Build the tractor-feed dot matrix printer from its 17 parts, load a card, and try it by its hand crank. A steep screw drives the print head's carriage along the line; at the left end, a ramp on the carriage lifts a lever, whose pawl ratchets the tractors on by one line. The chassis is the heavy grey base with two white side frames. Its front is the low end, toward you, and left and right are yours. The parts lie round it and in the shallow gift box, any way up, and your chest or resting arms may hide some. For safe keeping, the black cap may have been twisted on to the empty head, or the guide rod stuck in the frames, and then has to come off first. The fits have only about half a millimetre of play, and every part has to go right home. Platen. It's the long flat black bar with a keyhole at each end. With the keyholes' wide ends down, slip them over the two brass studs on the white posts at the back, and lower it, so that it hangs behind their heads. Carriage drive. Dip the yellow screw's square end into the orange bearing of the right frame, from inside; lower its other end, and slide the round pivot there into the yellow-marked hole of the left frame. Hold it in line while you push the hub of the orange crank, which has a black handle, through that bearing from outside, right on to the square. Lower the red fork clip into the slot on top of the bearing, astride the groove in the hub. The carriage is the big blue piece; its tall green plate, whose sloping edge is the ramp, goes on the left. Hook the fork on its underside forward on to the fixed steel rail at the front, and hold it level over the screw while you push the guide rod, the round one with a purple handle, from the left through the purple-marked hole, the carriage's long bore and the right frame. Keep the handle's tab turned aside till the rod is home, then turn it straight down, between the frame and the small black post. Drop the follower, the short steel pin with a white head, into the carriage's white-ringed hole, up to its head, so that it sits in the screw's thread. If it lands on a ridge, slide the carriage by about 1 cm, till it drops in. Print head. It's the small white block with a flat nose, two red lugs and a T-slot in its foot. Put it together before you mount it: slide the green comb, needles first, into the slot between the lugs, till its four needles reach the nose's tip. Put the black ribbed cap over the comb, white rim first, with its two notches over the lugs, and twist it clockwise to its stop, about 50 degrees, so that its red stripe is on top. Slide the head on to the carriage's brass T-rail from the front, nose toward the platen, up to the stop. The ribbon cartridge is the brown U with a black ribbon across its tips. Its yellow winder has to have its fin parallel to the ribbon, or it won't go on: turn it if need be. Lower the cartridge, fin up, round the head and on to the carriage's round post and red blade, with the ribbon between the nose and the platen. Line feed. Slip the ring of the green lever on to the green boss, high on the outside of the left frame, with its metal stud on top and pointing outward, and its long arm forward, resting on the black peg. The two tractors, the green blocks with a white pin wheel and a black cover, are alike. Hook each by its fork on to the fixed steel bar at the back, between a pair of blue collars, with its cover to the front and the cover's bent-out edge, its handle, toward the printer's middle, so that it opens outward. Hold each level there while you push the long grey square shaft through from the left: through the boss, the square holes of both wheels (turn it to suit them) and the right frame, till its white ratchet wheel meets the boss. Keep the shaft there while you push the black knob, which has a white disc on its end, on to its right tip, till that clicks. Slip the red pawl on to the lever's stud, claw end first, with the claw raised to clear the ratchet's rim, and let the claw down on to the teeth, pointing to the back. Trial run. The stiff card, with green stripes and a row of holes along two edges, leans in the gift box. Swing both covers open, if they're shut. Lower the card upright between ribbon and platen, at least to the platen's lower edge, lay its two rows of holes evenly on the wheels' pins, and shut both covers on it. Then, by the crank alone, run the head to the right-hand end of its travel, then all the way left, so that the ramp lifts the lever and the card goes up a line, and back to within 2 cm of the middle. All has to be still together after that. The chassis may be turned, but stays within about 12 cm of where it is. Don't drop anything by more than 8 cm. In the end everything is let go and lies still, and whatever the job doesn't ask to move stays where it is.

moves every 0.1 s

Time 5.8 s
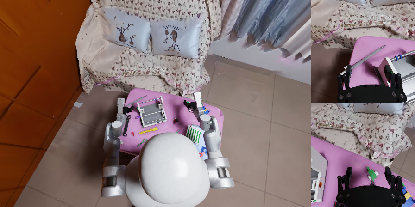C568 R556759362486557581598498519070e587753240 L440762355505557582600501493070e423754230

L509503501500504500460
L518505502499509501460
L526508502499513502466
L532508503499516502485
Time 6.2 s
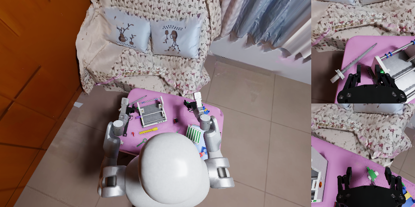C568 R556759362486557581598498519070e587753240 L449764355517558579598502478027e418752232

L521507501499511502495e476489508
L520506501500511502500e476487510
L528508500499515503500
L520506500499511502500
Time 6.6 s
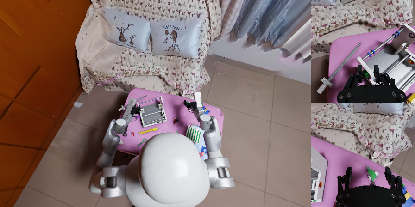C568 R556759362486557581598498519070e587753240 L460767355529560574592503461025e410748236

L520505500500511502500
L529509497499515502500
L520506498499510501500
L518506497499511501500e485487514
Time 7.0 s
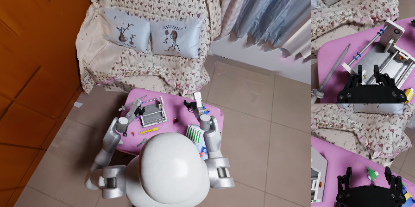C568 R556759362486557581598498519070e587753240 L468770354539561569585504448025e406745240

L527510492498516502500e482484518
L526515487498518503500
L524516484498518502500
L513521479497518503500
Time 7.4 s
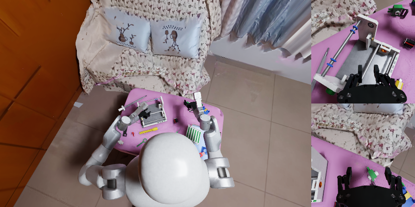C568 R556759362486557581598498519070e587753240 L479776347554564555570503428025e400739246

L505522476497517502500
L498515485498510502500
L488515486498508502500
L481516483499511501500
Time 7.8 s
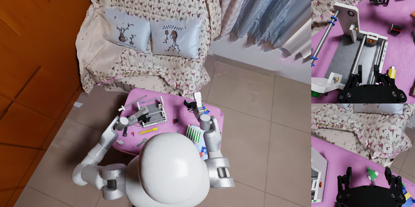C568 R556759362486557581598498519070e587753240 L480782339562566542555502416025e395734247

L476520483498510502500
L472518489498508502500
L468515495498508502500
L465514498499508502500
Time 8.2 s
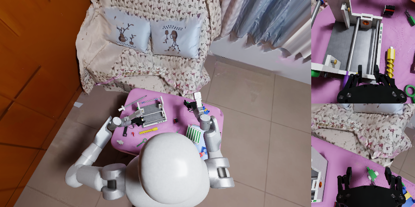C568 R556759362486557581598498519070e587753240 L468790334567568529540500408025e389727246

L466511505500507502500
L469509509499506502500
L474505511500504501500
L480503510500503501500
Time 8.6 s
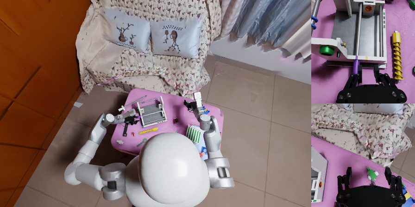C568 R556759362486557581598498519070e587753240 L456793336568570523532500405025e389725248

L487503506500502501500
L491502507501502500500
L492502505500502500500
L492501506500502500500
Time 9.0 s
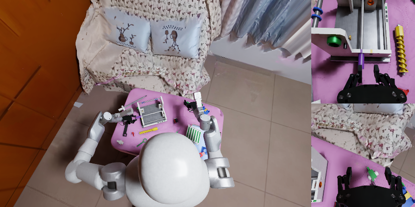C568 R556759362486557581598498519070e587753240 L452794338568570521529500404025e389725251

L493500505
L494501505500501501500
L494501504
L495500505500502500500
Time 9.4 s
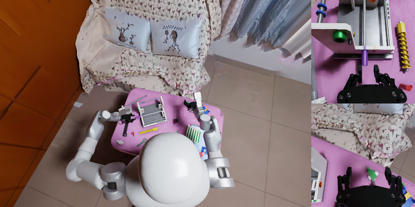C568 R556759362486557581598498519070e587753240 L450795340568571520528500404025e390725252

L495501503
L498500503
hold
hold
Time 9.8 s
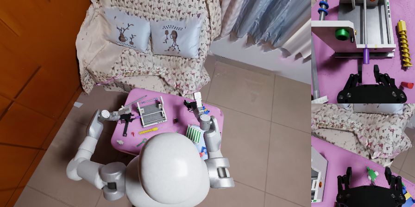C568 R556759362486557581598498519070e587753240 L449795341568571519527500404025e390726253

hold
L505507502
L509514503
L511515503
L508513503
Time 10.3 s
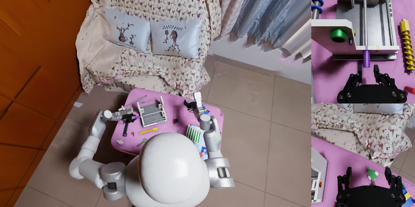C568 R556759362486557581598498519070e587753240 L452800342568571519527500404025e392728255

L506510503
L505508502
L505506502
L504506502
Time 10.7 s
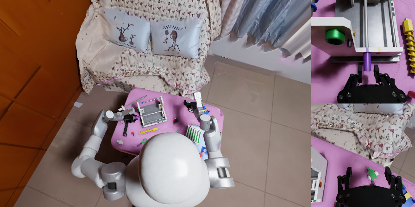C568 R556759362486557581598498519070e587753240 L454803342568571519527500404025e394730256

L504506502
L504506502
L504506501
L502503501
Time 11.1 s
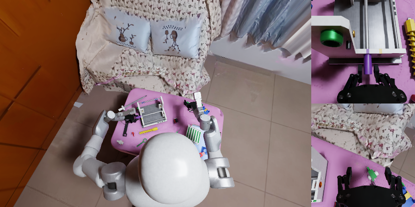C568 R556759362486557581598498519070e587753240 L455805343568571519527500404025e395731257

hold
L500500501501500500475
L500500501501500500475
L500500500500500500485
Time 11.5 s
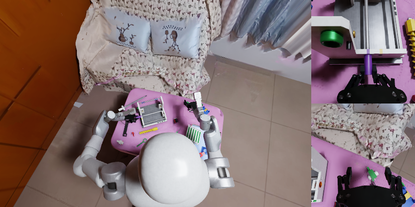C568 R556759362486557581598498519070e587753240 L455805343568571519526501404016e395731257

L500500500500500500485
L500501500500500500485
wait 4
L500500500506500501490
L500500500511500503490
L500500499514499504490
L500500499515499505490
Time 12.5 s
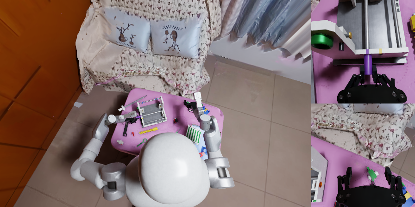C568 R556759362486557581598498519070e587753240 L455805343566570529526515405016e393731253

L500500499516500505490
L500500499516500504490
L500500499516500504490
L500499499516500504490
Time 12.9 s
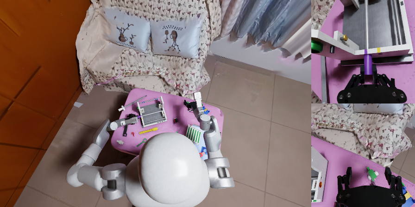C568 R556759362486557581598498519070e587753240 L455805344561564547524542412016e391729245

L500499498515499504490
L500499498515499504490
L500499498515500504490
L500500499513500504490
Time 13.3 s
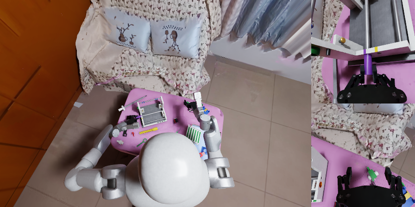C568 R556759362486557581598498519070e587753240 L455805344557555561521562424016e390729240

L500500498507500502490
L501500498
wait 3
L498500498
L495500497
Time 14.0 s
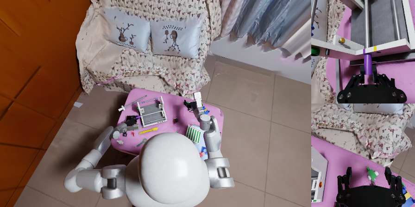C568 R556759362486557581598498519070e587753240 L454805344556554563520565427016e390729239

L496500498
L496500498
L494500498
L495500498
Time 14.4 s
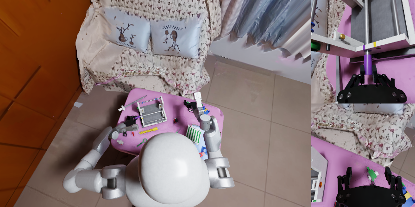C568 R556759362486557581598498519070e587753240 L452805343556554563520565427016e389728239

L500500500
L500500500
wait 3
L497500499
L494500498
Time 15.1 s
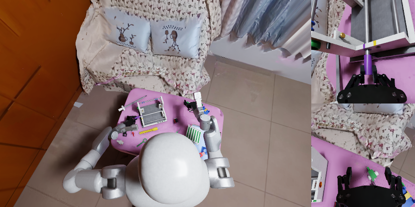C568 R556759362486557581598498519070e587753240 L451805343556554563520565427016e389728239

L494500498
L497500498
hold
hold
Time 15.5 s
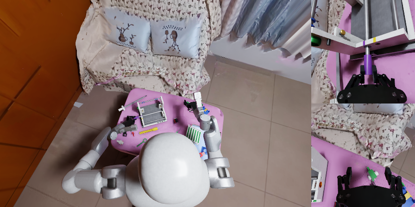C568 R556759362486557581598498519070e587753240 L450805343556554563520565427016e388727238

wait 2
L495500498
L491500497
L484500495
L479500495
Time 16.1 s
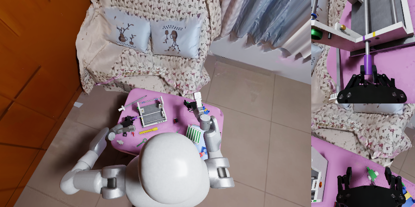C568 R556759362486557581598498519070e587753240 L446804341557553563520565427016e387725237

L476501494
L476501494
L475501495
L475501495
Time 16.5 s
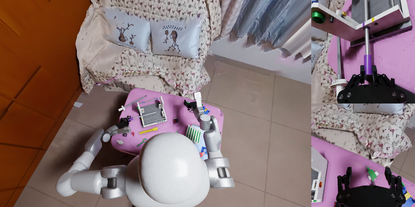C568 R556759362486557581598498519070e587753240 L438804339557553563520565427016e385722236

L475502495
L474502495
L474501495
L474501494
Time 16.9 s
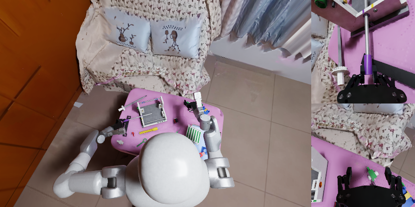C568 R556759362486557581598498519070e587753240 L429804336557553563520565427016e383719235

L474501495
L474501495
L474501495
L474501495
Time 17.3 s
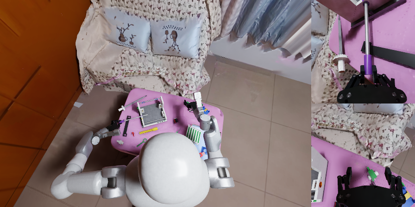C568 R556759362486557581598498519070e587753240 L420805334557553563520565427016e382716234

L475501495
L475501495
L475501495
L474501495
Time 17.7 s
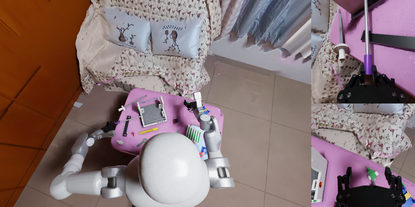C568 R556759362486557581598498519070e587753240 L411805332557553563520565427016e382715234

L475500493500500500490
L476500492
L487496482497504502490
L496493471494507503490
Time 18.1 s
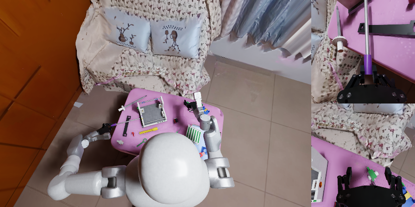C568 R556759362486557581598498519070e587753240 L405804326559555559517563424016e381712233

L500495478496505502490
L511496482496504501490
L523494480494505501490
L524492478493506502490
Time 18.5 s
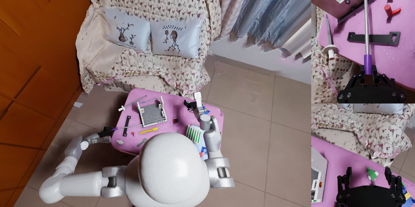C568 R556759362486557581598498519070e587753240 L410801317562561550510557419016e378704232

L528494487494504501490
L532495496495502501490
L537495499495501500490
L522496500497501500490
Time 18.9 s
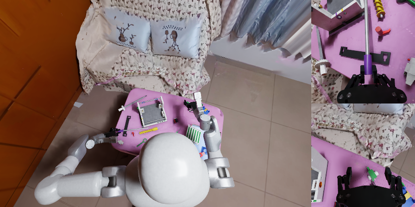C568 R556759362486557581598498519070e587753240 L423800314563565543507551414016e377699231

L522496504498500500490
L528498507496498501490
L538495508496498499490
L525495507
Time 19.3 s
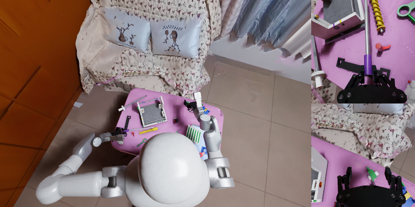C568 R556759362486557581598498519070e587753240 L434799315561568540508546411016e378701232

L525496505498499499490
L530498505495498500490
L539495506495498499490
L525495506
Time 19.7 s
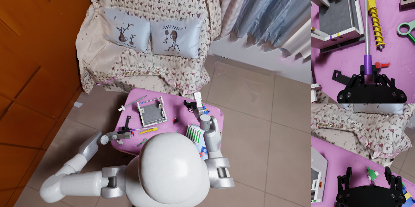C568 R556759362486557581598498519070e587753240 L445799315560570537510539409016e379706233

L525495503497498499490
L530498500494496499490
L539495499494496497490
L525497499496498498490
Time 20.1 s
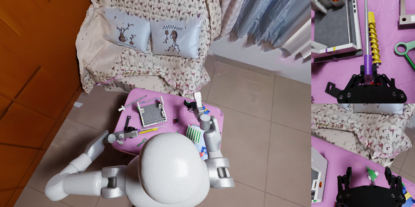C568 R556759362486557581598498519070e587753240 L455799314559573535515532407016e380710233

L525497497495498498490
L529498494492496498490
L538496492491496497490
L524497496495497498490e508517500
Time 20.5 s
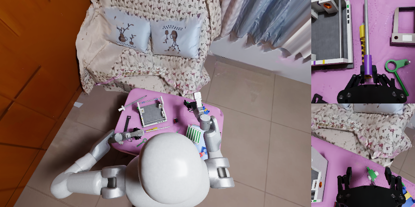C568 R556759362486557581598498519070e587753240 L467798311560575529520521404016e383717235

L524500496494497497490e510520500
L526506492491495498490
L531504491491495497490
L519500496495497498490
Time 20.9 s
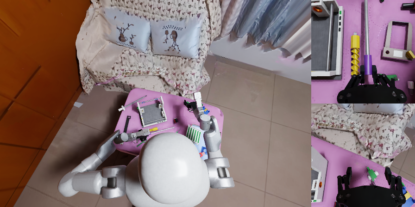C568 R556759362486557581598498519070e587753240 L476800307560576524526510404016e387724235

L513504500496498498490
L511509500495498499490
L511510499496498499490
L509507500497498499490
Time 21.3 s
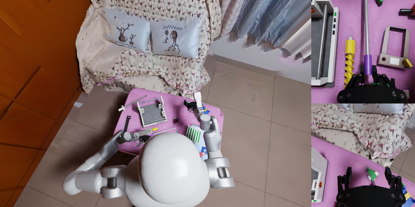C568 R556759362486557581598498519070e587753240 L481803306561577521529503404016e390729236

L507507500497498500490
L504504501
L502504502
L500506503
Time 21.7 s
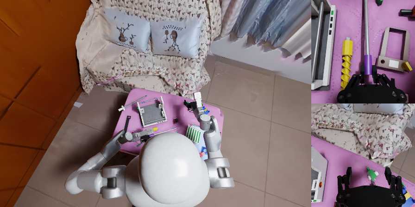C568 R556759362486557581598498519070e587753240 L483806305561577519530500405016e391731237

L500507503
L500507503
L500505502
L500502502
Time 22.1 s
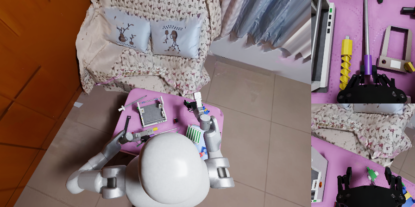C568 R556759362486557581598498519070e587753240 L483808305561577520530501405016e392732237

L500501502
L500500502
L500500502
L500500502
L500500502
L499500502
L499500502
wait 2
L499501501
L499502501
L500504501
L500505500
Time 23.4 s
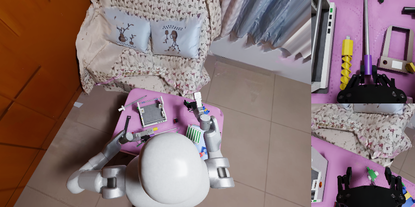C568 R556759362486557581598498519070e587753240 L483809306561577520530501405016e393733237

L499505500
L499505500
L499503500
L499502500
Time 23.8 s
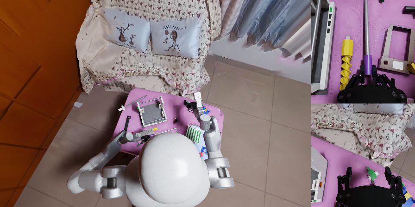C568 R556759362486557581598498519070e587753240 L484809306561577520530501405016e393733237

L499502499
L499502499
L499502499
L500500500
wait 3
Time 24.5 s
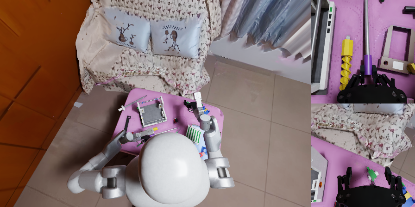C568 R556759362486557581598498519070e587753240 L484809306561577520530501405016e393733237

hold
L500500500500500500514
L500500500500500500513
L500500500500500500511
hold
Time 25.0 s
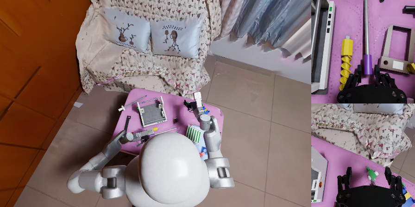C568 R556759362486557581598498519070e587753240 L483809306560577520530501405027e393733237

hold
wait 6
L496495499
L492489497
L483483496500499500500
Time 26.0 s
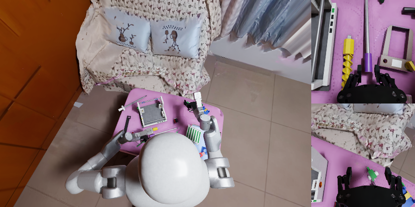C568 R556759362486557581598498519070e587753240 L482806306561577520531501405027e391731236

L477479495499497501500
L473485500497492503513
L473493505496487504513
L474498508495484504509
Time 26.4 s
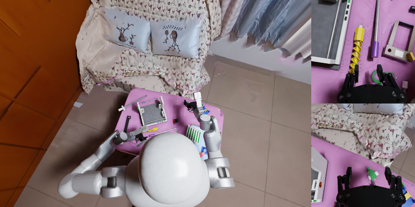C568 R556759362486557581598498519070e587753240 L473801307556579524541499409038e387724233

L475500508495483504500
L475501509495483505500
L475501508494483505500
L476499509495483504494
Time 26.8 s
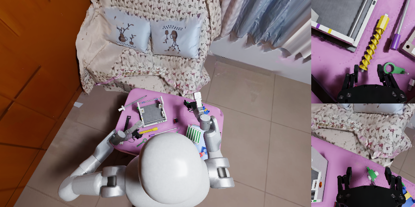C568 R556759362486557581598498519070e587753240 L462801311543585531563496423040e387724231

L476498508495483504494
L475499507494483504495
L475499507495483504500
L474499507495483504500
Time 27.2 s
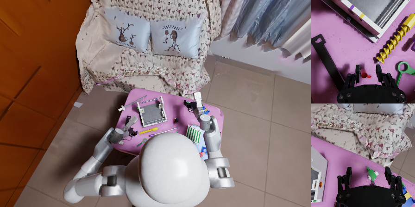C568 R556759362486557581598498519070e587753240 L450800315527590533583496444034e391729228

L475499505494483504500
L474498506494482505500e506508504
L477498505495484504500e494495511
L480498505497491504500
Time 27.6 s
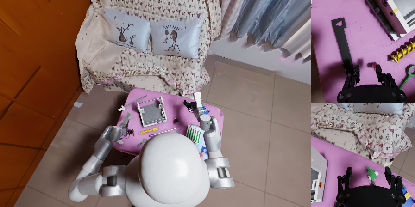C568 R556759362486557581598498519070e587753240 L440800317514594531593497464034e393733229

L483498504498492504500
L485498503497491503500
L486498504498493503500e495495508
L487498503498494502500e495495507
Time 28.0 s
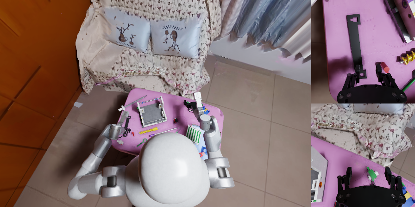C568 R556759362486557581598498519070e587753240 L435799318508596529597500475034e392732231

L491499502498496502500
L492499502499496502500
L494498502499496501500e492490507
L493499502499496501500e488485509
